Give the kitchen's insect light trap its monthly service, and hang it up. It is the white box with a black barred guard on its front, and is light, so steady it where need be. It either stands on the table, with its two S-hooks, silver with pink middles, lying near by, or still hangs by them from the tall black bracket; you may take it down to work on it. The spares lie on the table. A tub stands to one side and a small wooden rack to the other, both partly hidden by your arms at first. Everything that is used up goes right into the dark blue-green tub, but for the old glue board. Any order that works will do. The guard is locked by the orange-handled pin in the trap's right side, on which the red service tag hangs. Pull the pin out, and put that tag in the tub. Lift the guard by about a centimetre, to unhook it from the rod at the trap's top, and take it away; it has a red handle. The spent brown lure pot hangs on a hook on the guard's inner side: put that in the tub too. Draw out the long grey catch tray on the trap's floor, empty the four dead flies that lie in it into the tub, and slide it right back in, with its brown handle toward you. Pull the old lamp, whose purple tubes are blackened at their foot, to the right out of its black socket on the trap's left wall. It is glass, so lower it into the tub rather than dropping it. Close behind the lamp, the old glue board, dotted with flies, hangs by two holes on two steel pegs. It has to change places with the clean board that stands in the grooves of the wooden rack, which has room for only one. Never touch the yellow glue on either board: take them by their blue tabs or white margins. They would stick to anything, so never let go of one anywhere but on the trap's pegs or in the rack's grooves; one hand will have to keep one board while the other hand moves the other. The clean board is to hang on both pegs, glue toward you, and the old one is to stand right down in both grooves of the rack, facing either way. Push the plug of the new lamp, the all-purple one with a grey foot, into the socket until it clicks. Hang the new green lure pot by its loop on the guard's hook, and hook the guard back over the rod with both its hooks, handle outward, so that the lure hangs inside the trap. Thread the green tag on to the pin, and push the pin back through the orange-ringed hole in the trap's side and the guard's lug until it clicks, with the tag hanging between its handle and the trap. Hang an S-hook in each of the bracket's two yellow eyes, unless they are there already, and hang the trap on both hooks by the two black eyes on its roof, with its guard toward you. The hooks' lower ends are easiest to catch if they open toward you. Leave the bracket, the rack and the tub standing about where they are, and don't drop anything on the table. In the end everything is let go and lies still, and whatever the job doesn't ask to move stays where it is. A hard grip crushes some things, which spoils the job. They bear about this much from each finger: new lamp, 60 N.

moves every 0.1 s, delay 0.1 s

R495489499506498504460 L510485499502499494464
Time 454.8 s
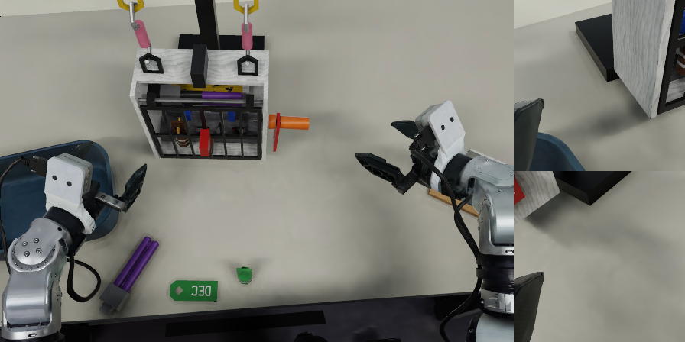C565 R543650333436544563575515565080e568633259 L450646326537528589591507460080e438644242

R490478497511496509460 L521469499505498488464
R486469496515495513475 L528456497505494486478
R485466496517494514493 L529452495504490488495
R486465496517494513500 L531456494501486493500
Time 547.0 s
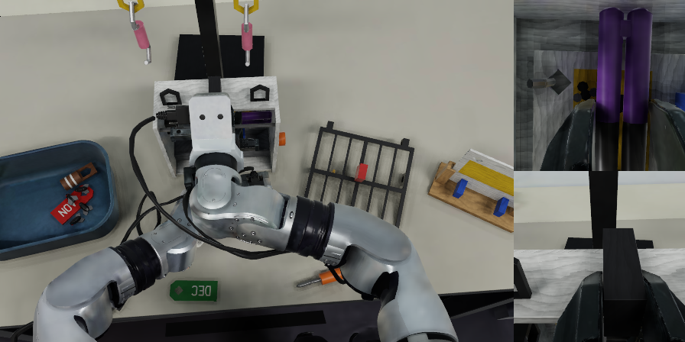C565 R487633342497522597600501503016e532624283 L494652343537500593501600500025e450632272

R503501501 L504500499
R502501501 L503500499
L503500499
L503500499
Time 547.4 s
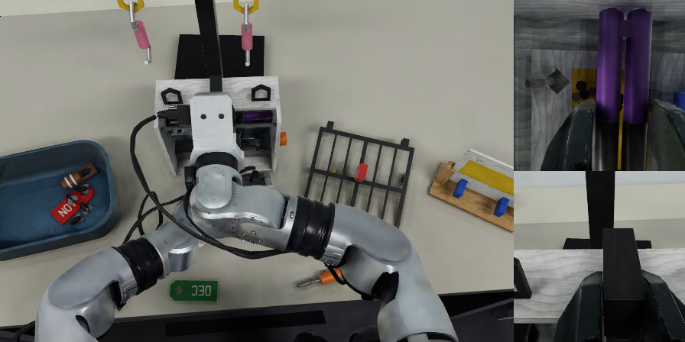C565 R488633342497522597600501502016e532624283 L495652344536500593501600500025e450632272

L502500499
L502500499
hold
hold
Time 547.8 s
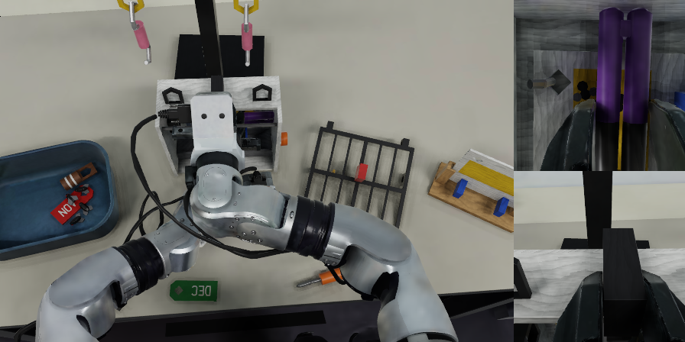C565 R488633342498522597600501502016e532624283 L495652343537500593501600500025e450633272

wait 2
L497500494
L493500488500501499490
L495499474
L497499465
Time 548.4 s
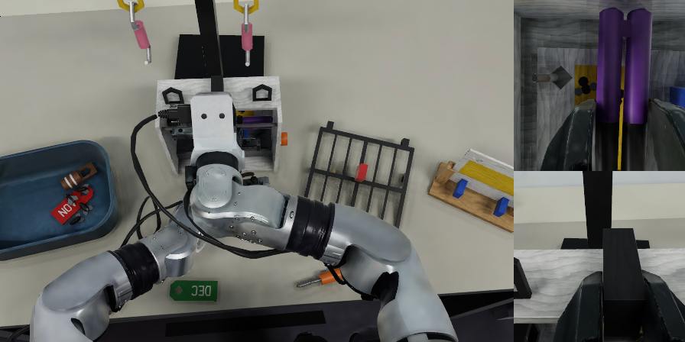C565 R488633342498522597600501502016e532624283 L494652340538500593501600500025e448633271

L501498471
L498496471501499498490
L493496468501498497490
L491496465501497497490
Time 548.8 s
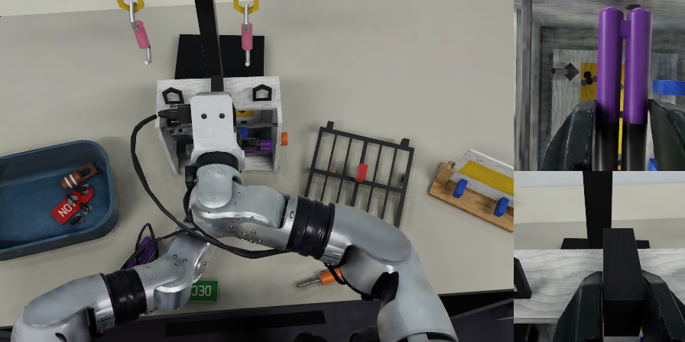C565 R488633342498522597600501502016e532624283 L493652330537500593503600499025e443634266

R500500500500500500530 L482491472501495494490
R500500500500500500530 L472489478501492491490
R500501499500499499522 L465487482501490489490
R500503499 L465486484501490487490
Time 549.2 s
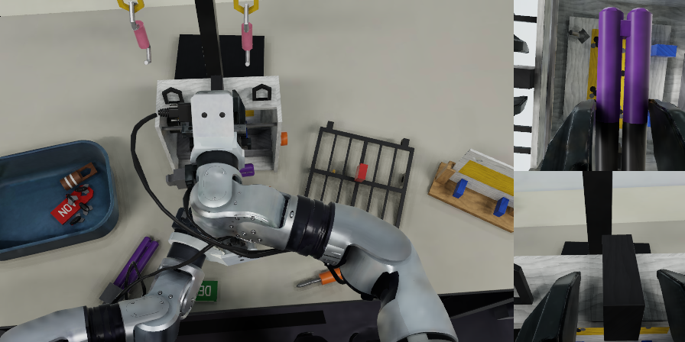C565 R488632342498521598600502502042e532624283 L486651319530497595509600500025e437636258

R500503499 L463487485500489486490
R501503500 L466488486500490487490
R502498486499500499484 L466489488499490487490
R502492472499500500484 L465490490499490487490
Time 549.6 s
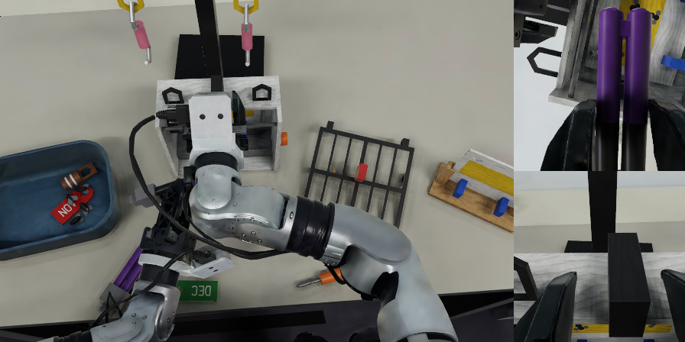C565 R487632341497521598600502503041e532625283 L473647314517493598523597503025e431635249

R502489465499500500491e504512494 L467491491499490487490
R517497473496497502500e520515491 L467491493499490487490
R532502481494496504500 L466491494499490487490
R532503484494492505500 L468493495498490488490
